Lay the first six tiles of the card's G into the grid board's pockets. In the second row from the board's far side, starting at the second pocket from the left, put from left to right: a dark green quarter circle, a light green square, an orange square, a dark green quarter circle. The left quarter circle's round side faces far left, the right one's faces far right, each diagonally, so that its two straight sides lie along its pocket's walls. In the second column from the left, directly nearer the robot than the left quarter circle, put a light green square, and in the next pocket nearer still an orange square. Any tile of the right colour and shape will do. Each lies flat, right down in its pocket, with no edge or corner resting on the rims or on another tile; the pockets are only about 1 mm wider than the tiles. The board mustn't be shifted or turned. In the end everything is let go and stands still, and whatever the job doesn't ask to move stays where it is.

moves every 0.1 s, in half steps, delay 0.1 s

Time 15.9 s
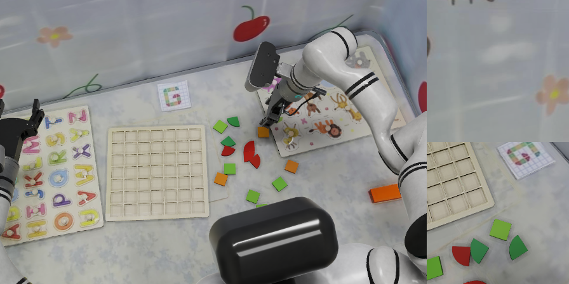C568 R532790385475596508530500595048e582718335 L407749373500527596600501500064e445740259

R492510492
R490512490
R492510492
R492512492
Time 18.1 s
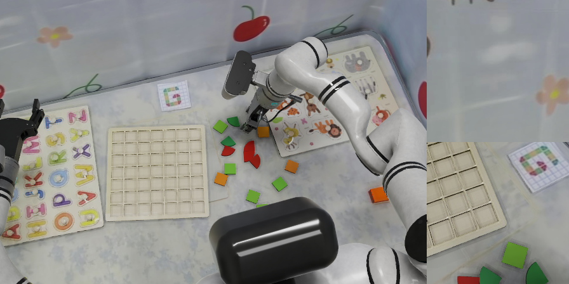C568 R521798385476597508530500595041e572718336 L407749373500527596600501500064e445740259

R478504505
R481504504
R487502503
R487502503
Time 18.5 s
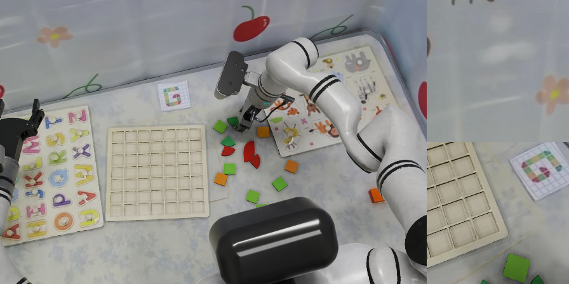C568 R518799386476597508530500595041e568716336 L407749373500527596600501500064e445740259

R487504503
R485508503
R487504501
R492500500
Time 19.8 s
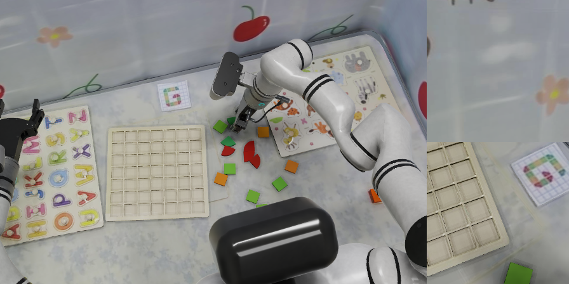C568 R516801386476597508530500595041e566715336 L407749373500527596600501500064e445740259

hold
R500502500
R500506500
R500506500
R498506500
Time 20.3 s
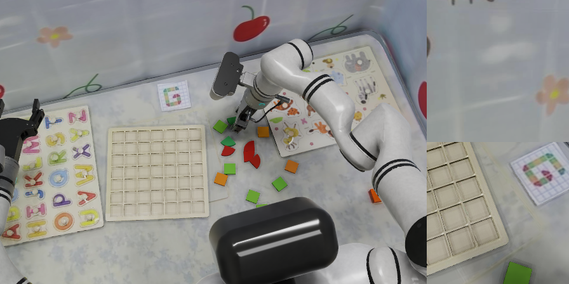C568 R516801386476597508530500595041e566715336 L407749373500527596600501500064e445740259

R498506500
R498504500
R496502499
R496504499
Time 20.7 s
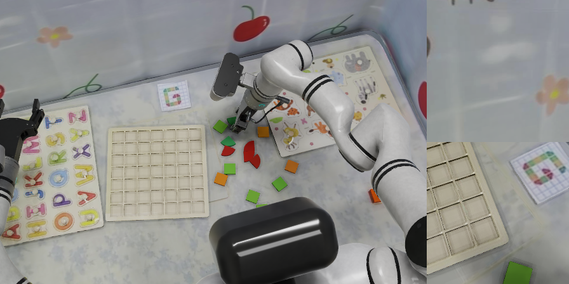C568 R516802386476597508530500595041e565715336 L407749373500527596600501500064e445740259

R496504499
R498504500
R498504500
R498504500
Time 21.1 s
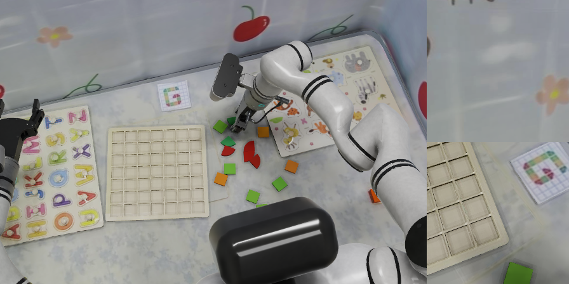C568 R516803386476597508530499595041e565715336 L407749373500527596600501500064e445740259

R500500500
hold
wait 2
R500502500500500500495
R500502500500500500495
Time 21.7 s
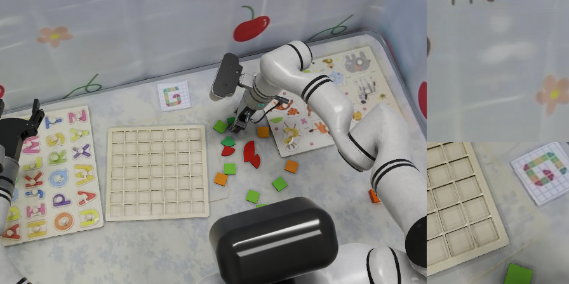C568 R516803386475597508530500595040e565715336 L407749373500527596600501500064e445740259

R500500500500500500493
R500500500500500500493
R500500500500500500493
R500500500500500500493
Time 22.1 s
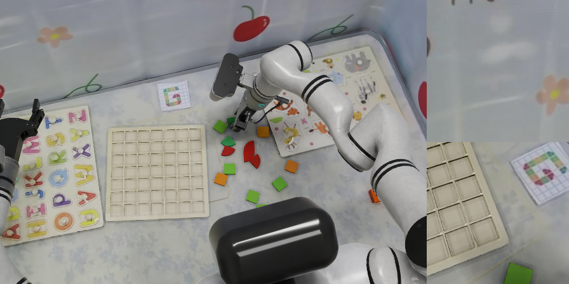C568 R516803386475597508530500595031e565715336 L407749373500527596600501500064e445740259

R500500500500500500493
R500500500500500500493
R500500500500500500493
R500500500500500500493
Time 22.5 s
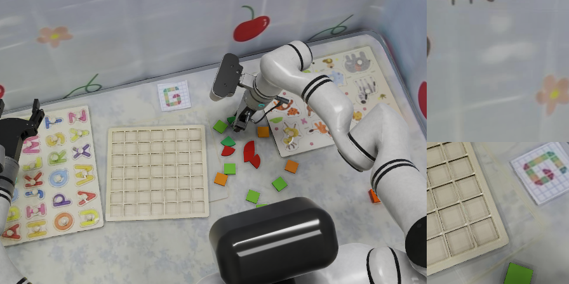C568 R516803386475597508530500595024e565715336 L407749373500527596600501500064e445740259

R500500500500500500495
R500500500500500500495
R500500500500500500506
hold
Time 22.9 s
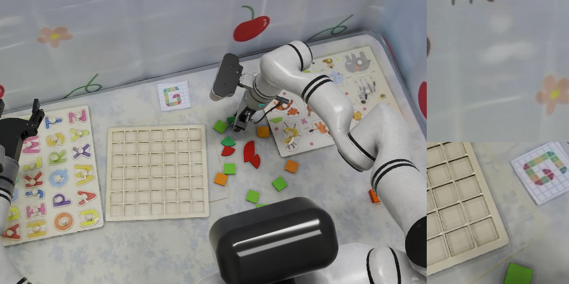C568 R516803386475597508530500595024e565715336 L407749373500527596600501500064e445740259

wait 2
R500490500500504500500
R500480498500506500500
R506480493500520500500
R509486486500534498500
R509494477500536498500
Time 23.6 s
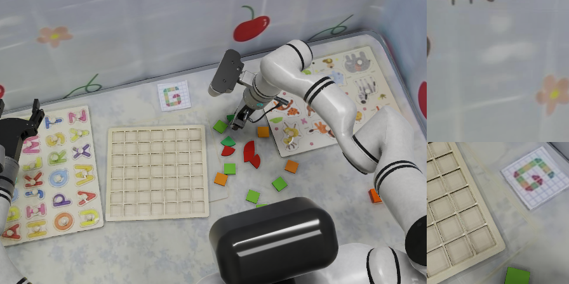C568 R516798385477597512545500589024e568718335 L407749373500527596600501500064e445740259

R506496473500536500500
R508500473500536500500
R508500473500536498500
R506502473500536498500e509516486
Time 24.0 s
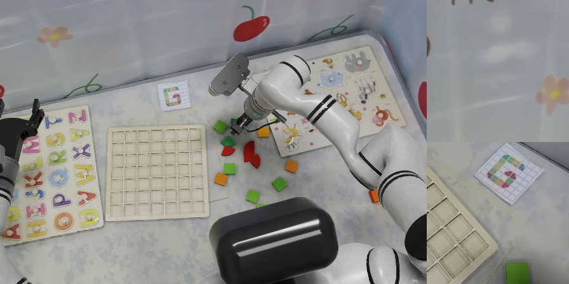C568 R518797381481597518568500573024e571724330 L407749373500527596600501500064e445740259

R504502474500536500500e509512490
R507502477500536500500
R507502477500538500500
R502502472500536500500
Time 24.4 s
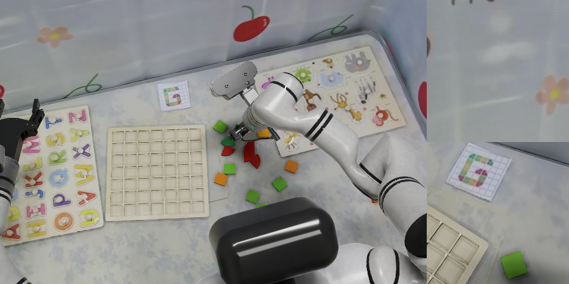C568 R519797377486596522584500554024e572727327 L407749373500527596600501500064e445740259

R504502472500536500500e499504496
R504502472500538500500e500498502
R509500477500536498500
R507498479500536498500
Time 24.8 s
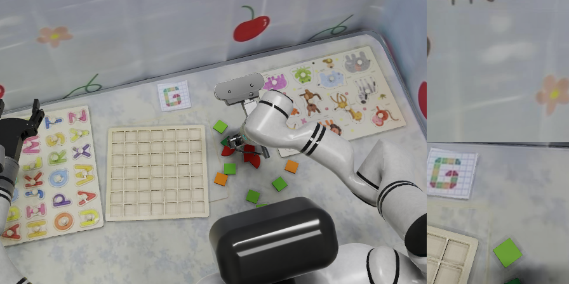C568 R520798371493597525596500528024e570728325 L407749373500527596600501500064e445740259

R500500473500536500500
R500498473500536500500e489496502
R502498474500538500500e492492508
R505496479500536500500
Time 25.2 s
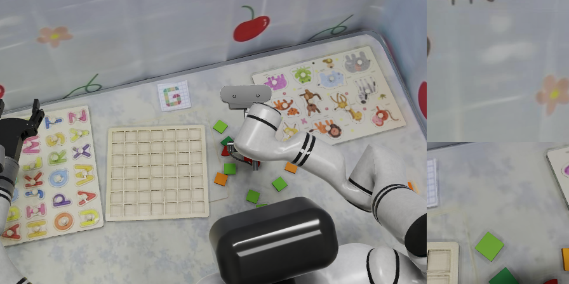C568 R521798365501597525600500496024e567729323 L407749373500527596600501500064e445740259

R504498480500536500500
R499500475500536500500
R502500474500536500500e485492505
R502500472500536500500e489488512
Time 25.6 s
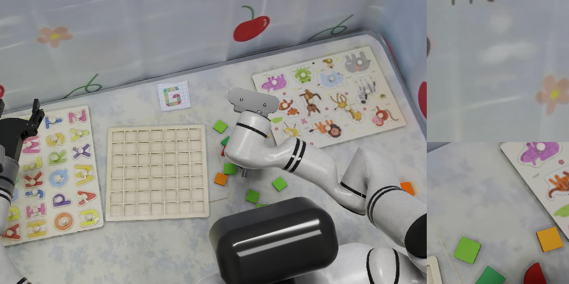C568 R522798361507597525596500472024e564729322 L407749373500527596600501500064e445740259

R507500479500536498500
R507500479500538498500
R502502474500538500500
R502506474500536500500e487492505
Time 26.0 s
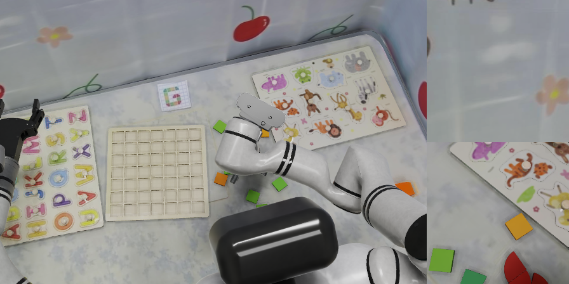C568 R524798356515597521582500443024e561728323 L407749373500527596600501500064e445740259

R503506476500536500500e489488512
R502502490500520500500
R503506495500516498500
R502510490500522500500
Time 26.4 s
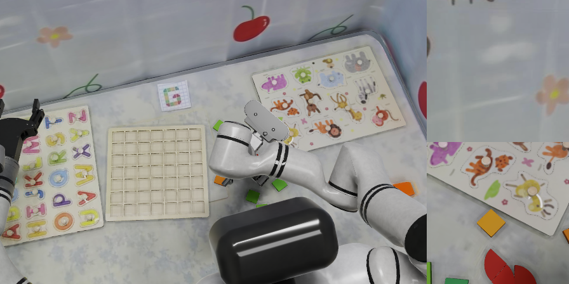C568 R524799353518597518571500429024e559727323 L407749373500527596600501500064e445740259

R499510487500524500500e493488513
R497506493500514500500e499482522
R499506504
R501510504
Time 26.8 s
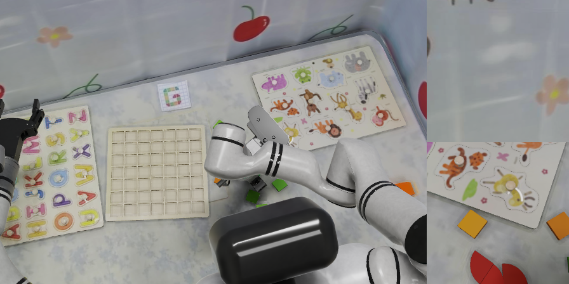C568 R524801350521597516561500421024e558726325 L407749373500527596600501500064e445740259

R500512500
R500508500e503490513
Re503488515
R501498504
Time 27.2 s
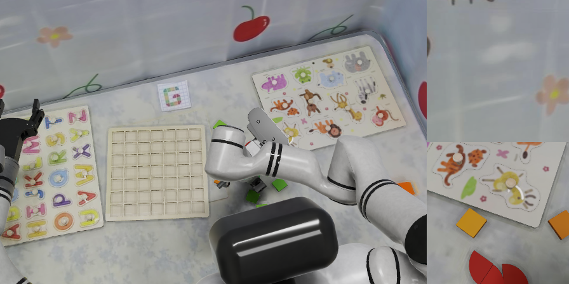C568 R524803350521597516561500421024e558725326 L407749373500527596600501500064e445740259

hold
hold
hold
hold
R498500500500500500514
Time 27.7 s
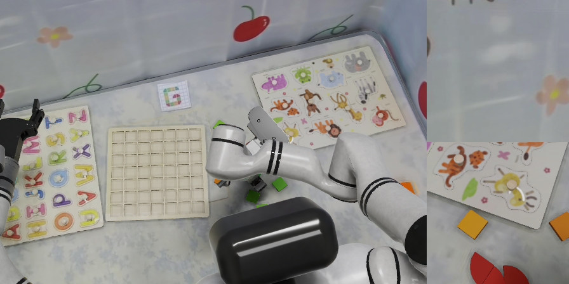C568 R525803351521597516561500421024e559724327 L407749373500527596600501500064e445740259

R498500500500500500507
hold
hold
hold
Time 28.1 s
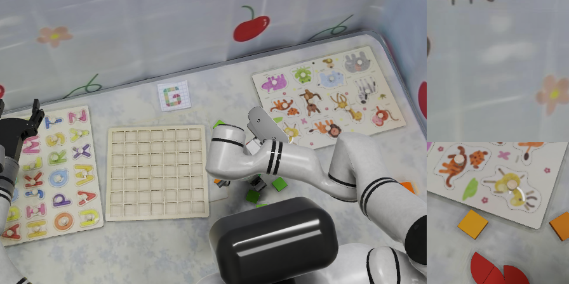C568 R525802351521597516561500421031e558724327 L407749373500527596600501500064e445740259

hold
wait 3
R500488502500498500511
R500476502500498500511
R499476506500482502508
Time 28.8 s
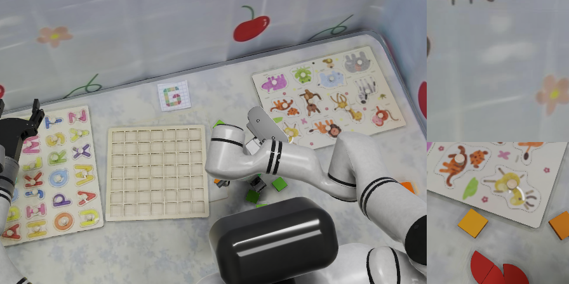C568 R524800351520597516562500422040e559723328 L407749373500527596600501500064e445740259

R500482508498466502500e526480529
R504490509498462502500e532478532
R500488516500460502500
R498490516500462502500
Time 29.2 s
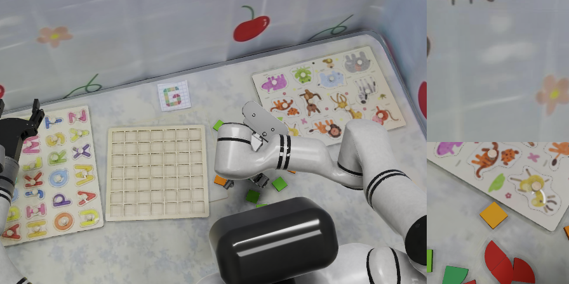C568 R523798352515597518579499438041e563721331 L407749373500527596600501500064e445740259

R499492514498462502500
R499494514498462502500
R499496514498462502500
R499498514498462502500
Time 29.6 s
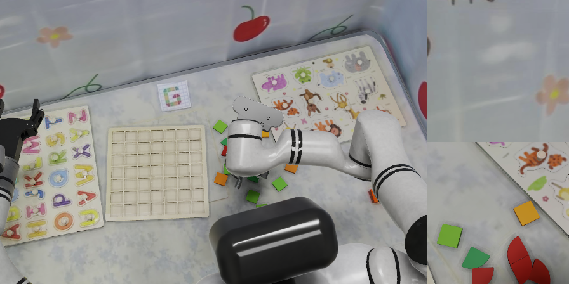C568 R522796354508598520593500464041e567718334 L407749373500527596600501500064e445740259

R499498514498462502500
R501498515498464500500
R501498515498464500500
R499498514498462500500
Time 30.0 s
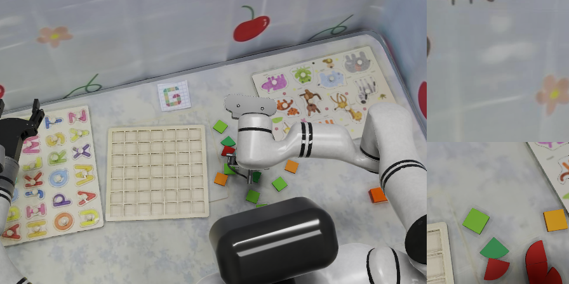C568 R521796356502598520600500491041e571716337 L407749373500527596600501500064e445740259

R496498516498462502500
R497500514496462499500
R500500516496464499500
R498500516498462500500
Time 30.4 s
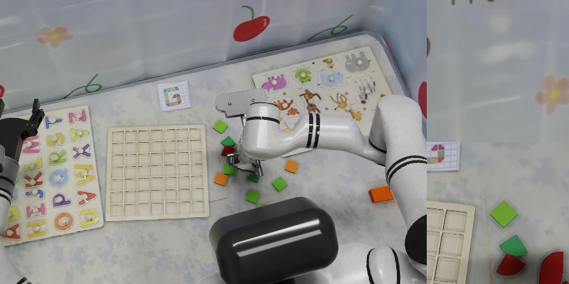C568 R520796359496599516597500524041e575713339 L407749373500527596600501500064e445740259

R498500516498462500500
R499500514498464500500
R498498516498464500500
R498500516498462498500
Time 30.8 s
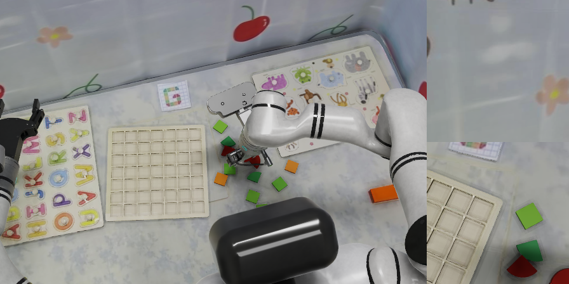C568 R519796361492599513586500551041e576710340 L407749373500527596600501500064e445740259

R498500516498462498500
R500498510498480500500
R501498506
hold
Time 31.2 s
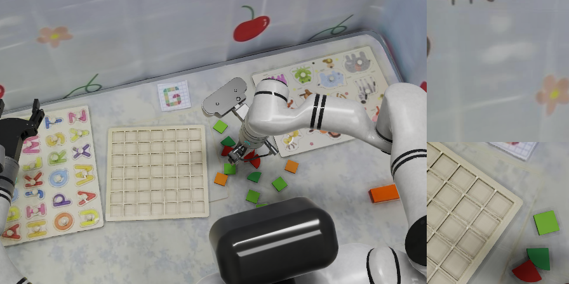C568 R518796363491599510577501564041e576708341 L407749373500527596600501500064e445740259

hold
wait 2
R494502509
R486504517
R473506529
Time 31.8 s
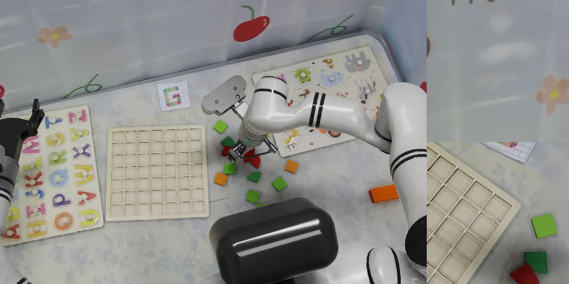C568 R517797365491599511577500564041e574708341 L407749373500527596600501500064e445740259

R466508531
R472506522
R478508516
R482510516
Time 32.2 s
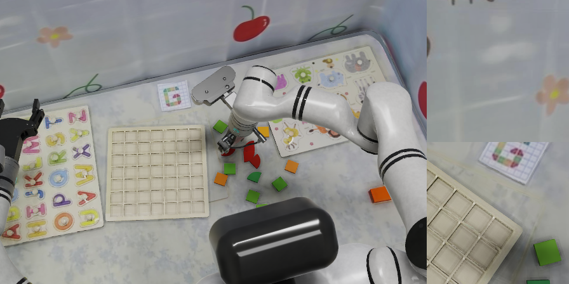C568 R513798370491599511577500564041e568707341 L407749373500527596600501500064e445740259

R482508514
R484506509
R486506507
R491504504
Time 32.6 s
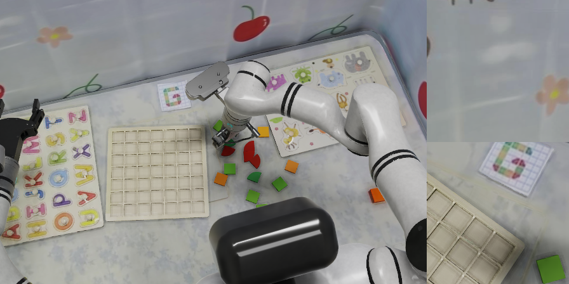C568 R510799374491599511577500564041e563707340 L407749373500527596600501500064e445740259

R493508503
R493512503
R493514503
R494508501
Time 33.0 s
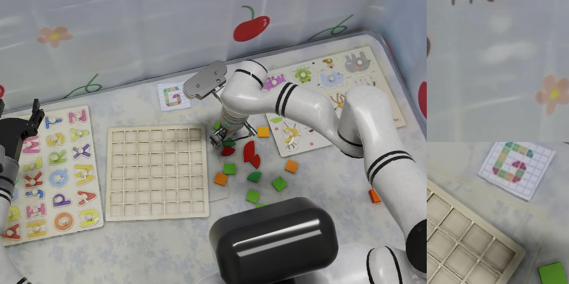C568 R509801375491599511577500564041e560707340 L407749373500527596600501500064e445740259

R496504499
hold
hold
hold
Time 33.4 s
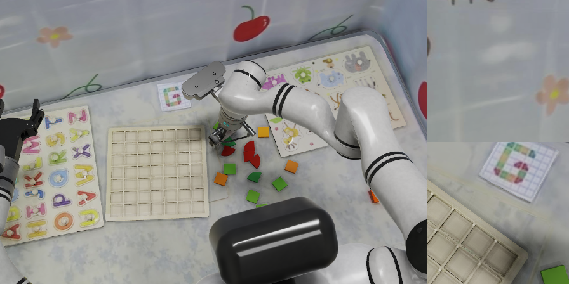C568 R508802375491599510577500564041e559707339 L407749373500527596600501500064e445740259

hold
R500502498
R500504500
R500506500
R500506498
hold
R500504500
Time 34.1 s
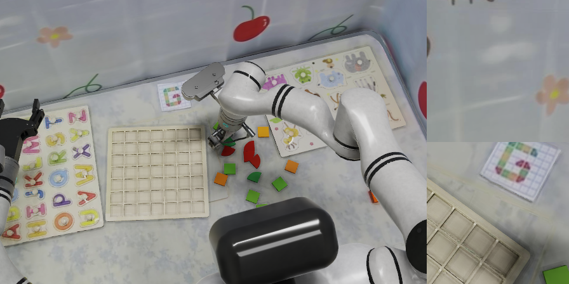C568 R508803375491599510577501564041e558708339 L407749373500527596600501500064e445740259

R502504500
R502504500
R500500500
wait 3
R500500500500500500495
R500500500500500500495
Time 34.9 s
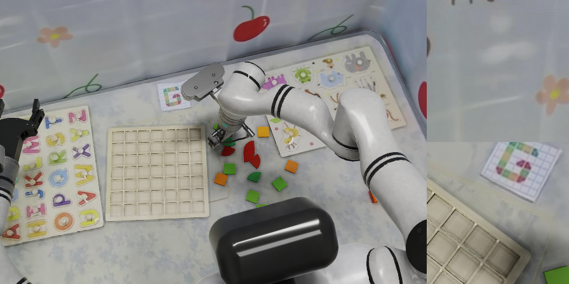C568 R508803375491599510577501564041e558708339 L407749373500527596600501500064e445740259

R500500500500500500493
R500500500500500500493
R500500500500500500493
R502500500500500500493
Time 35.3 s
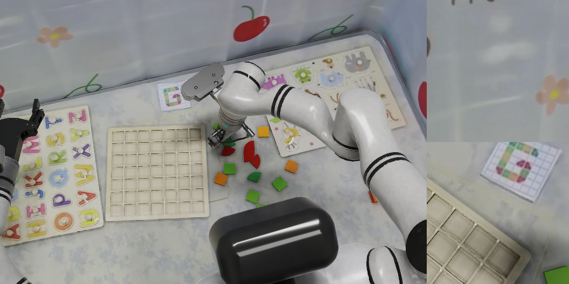C568 R508803375491599510577501564031e558708339 L407749373500527596600501500064e445740259

R500500500500500500493
R500500500500500500493
R502500500500500500493
R502500500500500500493
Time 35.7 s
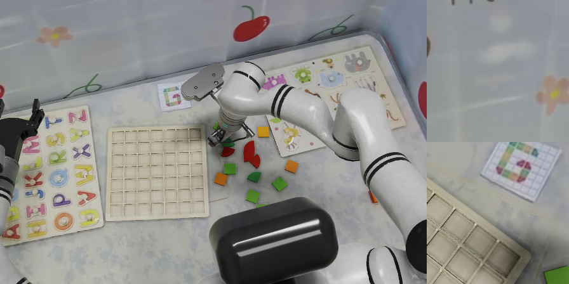C568 R508803375491599510577501564024e558708339 L407749373500527596600501500064e445740259

R500500500500500500493
R500500500500500500495
R502500500500500500506
hold
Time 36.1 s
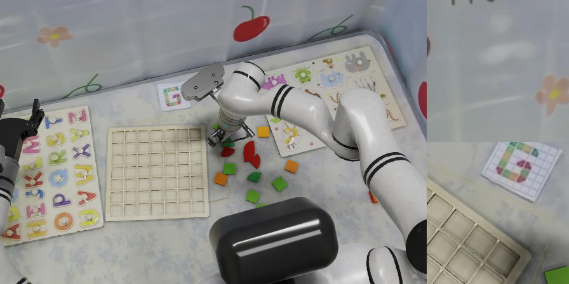C568 R508803375491599510577501564024e558708339 L407749373500527596600501500064e445740259

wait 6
R500490498500498500500
R500480498500494500500
R500480490500480500500
R501482480500466500500
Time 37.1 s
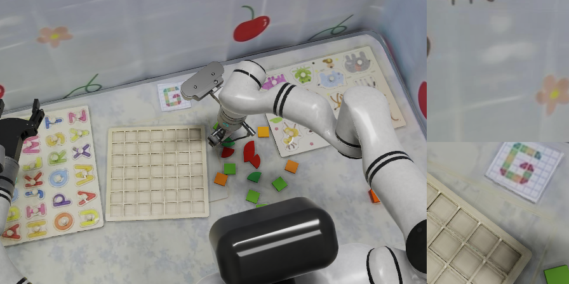C568 R508800374490599510574501567024e560707340 L407749373500527596600501500064e445740259

R502488472500462500500
R504492472500464500500
R505498470498464500500
R503498470498462500500
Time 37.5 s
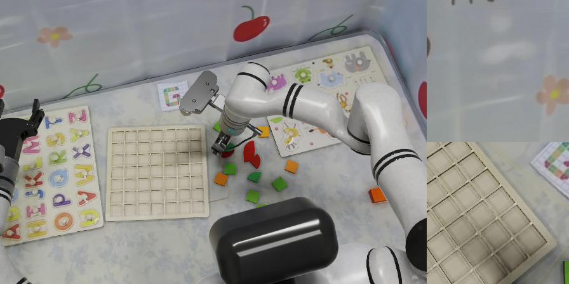C568 R508798368487599507550501587024e565707341 L407749373500527596600501500064e445740259

R503500468500462498500
R501500467500464500500
R503500468500462500500
R505500470500462500500
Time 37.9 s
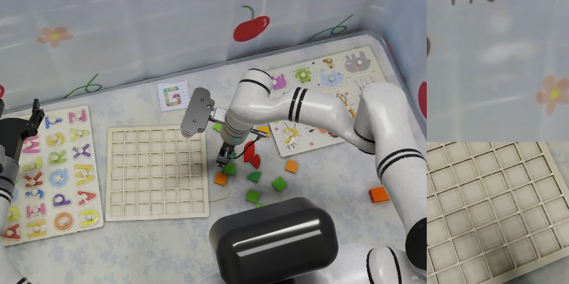C568 R508798362486599503524500597024e567707341 L407749373500527596600501500064e445740259

R503500470498464500500
R501500469498464500500
R501500467500462500500
R501502467500462500500
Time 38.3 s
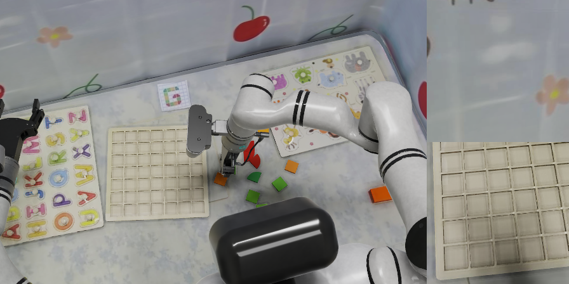C568 R508798356486599500500500600024e569707341 L407749373500527596600501500064e445740259

R503502470500464498500
R503500470500464498500
R499500467498462500500
R499498467498462500500
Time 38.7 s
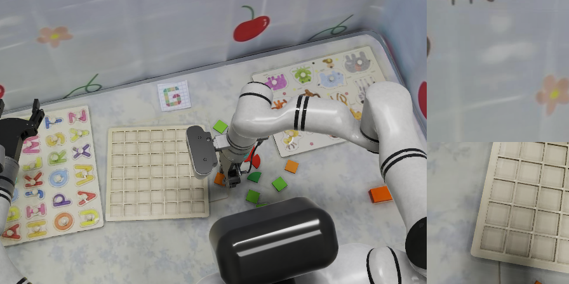C568 R508798350487599496473500596024e569707341 L407749373500527596600501500064e445740259

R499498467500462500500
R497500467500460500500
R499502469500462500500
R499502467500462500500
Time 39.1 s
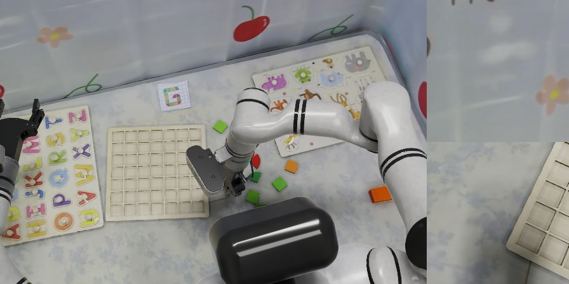C568 R508798344489599493447500585024e569707341 L407749373500527596600501500064e445740259

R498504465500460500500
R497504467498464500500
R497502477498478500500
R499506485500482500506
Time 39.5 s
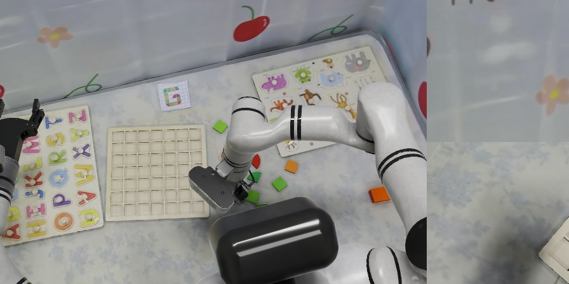C568 R508799338491599490427500569020e567707341 L407749373500527596600501500064e445740259

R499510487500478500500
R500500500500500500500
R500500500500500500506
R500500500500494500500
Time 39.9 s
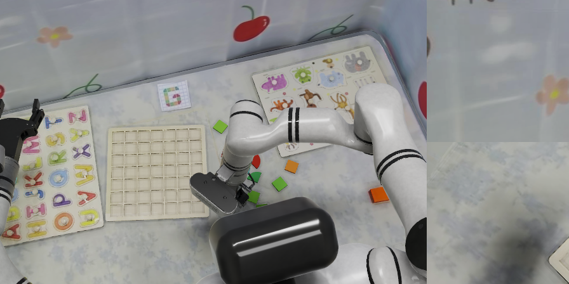C568 R509800337492599489423501563016e567707341 L407749373500527596600501500064e445740259

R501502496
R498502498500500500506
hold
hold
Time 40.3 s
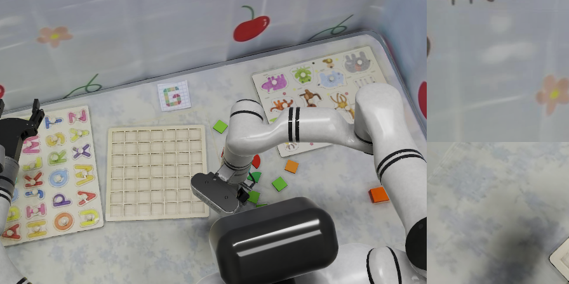C568 R509800337492599489422501562012e567707341 L407749373500527596600501500064e445740259

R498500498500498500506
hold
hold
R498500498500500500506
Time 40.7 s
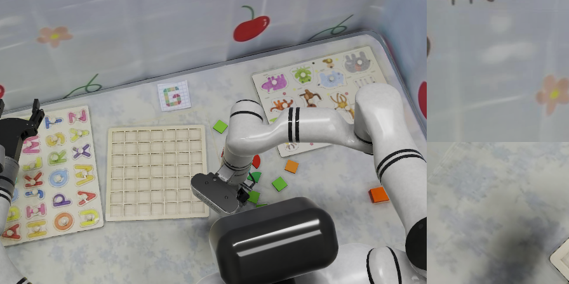C568 R509800337492599489422501562007e567707341 L407749373500527596600501500064e445740259

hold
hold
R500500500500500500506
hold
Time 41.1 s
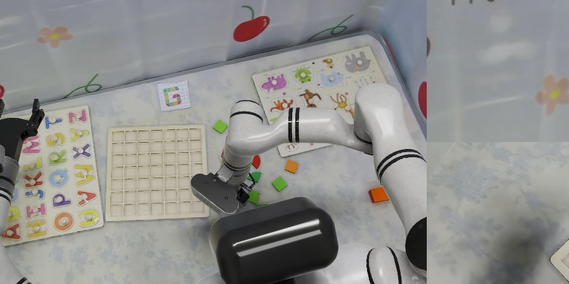C568 R509800337492599489422501562004e567708341 L407749373500527596600501500064e445740259

hold
R500500500500500500506
hold
hold
